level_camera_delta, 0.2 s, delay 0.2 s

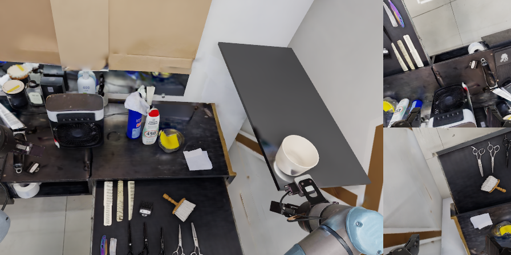R 434 684 308, 8 87 48, -99 0 17, 88. L -301 696 420, 8 88 46, -99 1 15, 88. Camera 1121, 17 76 62, 98 -22 0

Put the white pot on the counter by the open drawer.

R494466511497494496460
